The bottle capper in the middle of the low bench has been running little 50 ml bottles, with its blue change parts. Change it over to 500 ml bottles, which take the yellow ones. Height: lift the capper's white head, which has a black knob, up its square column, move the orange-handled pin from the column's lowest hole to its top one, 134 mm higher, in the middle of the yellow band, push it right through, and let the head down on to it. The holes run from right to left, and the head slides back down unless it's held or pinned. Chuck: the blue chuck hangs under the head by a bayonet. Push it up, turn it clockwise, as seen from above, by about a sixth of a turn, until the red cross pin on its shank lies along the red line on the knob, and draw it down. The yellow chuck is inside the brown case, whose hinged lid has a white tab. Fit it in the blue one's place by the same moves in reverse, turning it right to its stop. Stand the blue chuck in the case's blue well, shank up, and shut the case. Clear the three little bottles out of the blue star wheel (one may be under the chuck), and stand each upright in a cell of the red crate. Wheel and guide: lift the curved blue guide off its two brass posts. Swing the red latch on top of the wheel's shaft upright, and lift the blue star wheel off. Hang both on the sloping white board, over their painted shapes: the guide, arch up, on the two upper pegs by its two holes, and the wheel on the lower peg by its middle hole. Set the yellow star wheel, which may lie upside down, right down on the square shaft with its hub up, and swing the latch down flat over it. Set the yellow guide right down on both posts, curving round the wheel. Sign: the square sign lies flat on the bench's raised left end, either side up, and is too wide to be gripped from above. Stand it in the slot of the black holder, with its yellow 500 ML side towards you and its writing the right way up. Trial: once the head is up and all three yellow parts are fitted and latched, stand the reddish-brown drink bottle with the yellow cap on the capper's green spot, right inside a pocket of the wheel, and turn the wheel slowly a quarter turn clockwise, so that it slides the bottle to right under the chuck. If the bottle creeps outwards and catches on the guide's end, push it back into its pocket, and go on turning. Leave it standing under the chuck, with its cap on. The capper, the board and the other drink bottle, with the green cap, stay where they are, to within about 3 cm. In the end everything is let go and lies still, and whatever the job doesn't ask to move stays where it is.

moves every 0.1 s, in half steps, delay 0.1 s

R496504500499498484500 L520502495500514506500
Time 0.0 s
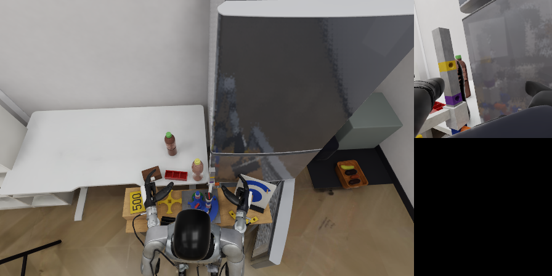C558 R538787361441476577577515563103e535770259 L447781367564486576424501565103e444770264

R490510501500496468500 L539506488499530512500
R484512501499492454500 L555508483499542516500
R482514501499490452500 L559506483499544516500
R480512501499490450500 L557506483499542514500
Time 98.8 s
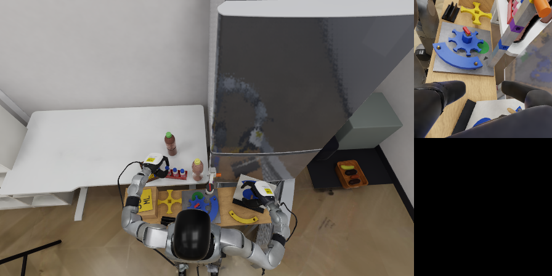C558 R555790348427567514494473596046e567752269 L451799388554584504508491599021e423755305

L504508496
L502506496
hold
hold
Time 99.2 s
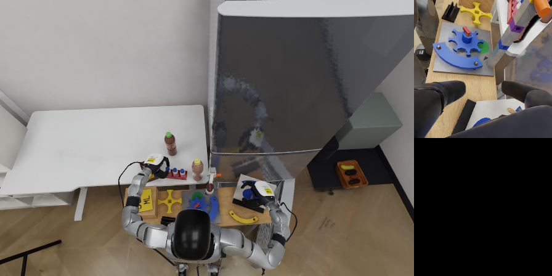C558 R555790348427567514494473596046e567752269 L451800387554584503508491599021e423755305

hold
L500500500500500500529
L500500500500500500529
L500502498498500500517
L500502498498500500506
L500500500
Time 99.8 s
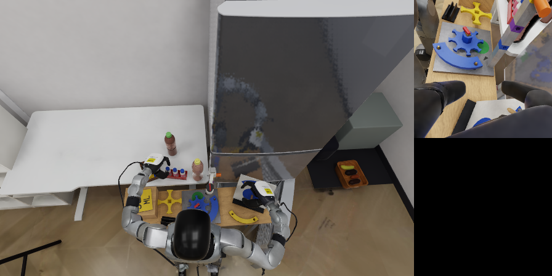C558 R555790348427567514494473596046e567752269 L451800387554584503508491599035e423755305

hold
hold
L485470491504504500520
L473442481508506500520
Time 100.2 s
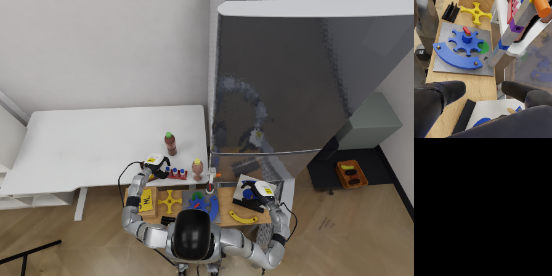C558 R555790348427567514494473596046e567752269 L451800387553585502509492599039e422755304

L484432457516516501512
L503438442522520501505
L515452443522522503500
L529462448526522501500
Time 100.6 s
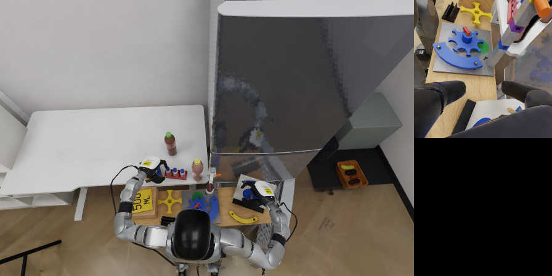C558 R555790348427567514494473596046e567752269 L448794378551586502517487598051e417752297

L539478448526522501500
L539490444524520503500
L541502450524520507500
L546514453524518505500
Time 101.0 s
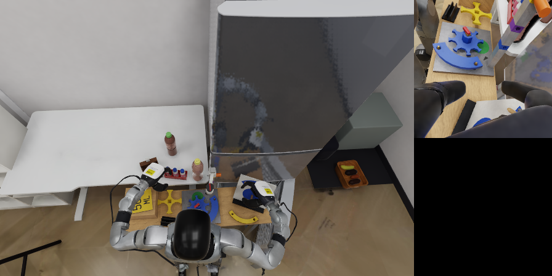C558 R555790348427567514494473596046e567752269 L455792367551586506530476592051e416752287

L549524451522518505500
L551534451518516505500
L556542453516516505500
L557548451514518505500
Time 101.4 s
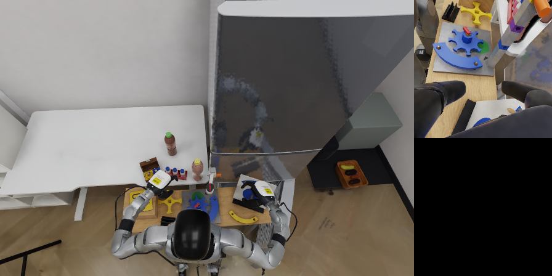C558 R555790348427567514494473596046e567752269 L464796360550586512539466585051e418755280

L557552453512516505500
L559556451510516503500
L561560453510514503500
L560564455508514504500
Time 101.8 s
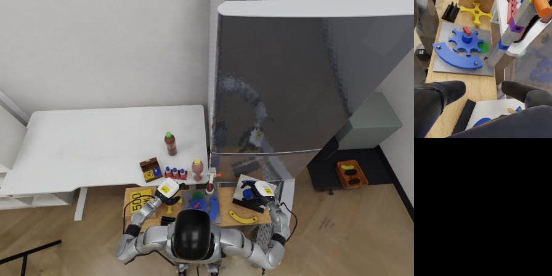C558 R555790348427567514494473596046e567752269 L474803353550586515547459578051e422760276

L560568455506512504500
L556566457504512504500
L542548466502508502500
L536542468502508502500
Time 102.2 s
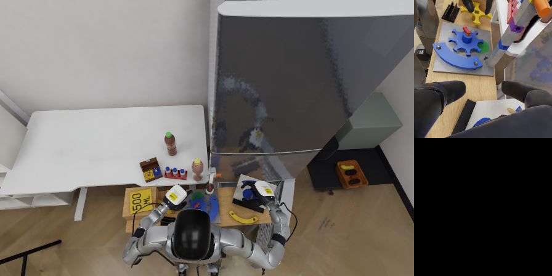C558 R555790348427567514494473596046e567752269 L482812349549586517552456573051e427764275

L536536470500508500500
L536536470500508500500
L532530470500506498500
L531526474
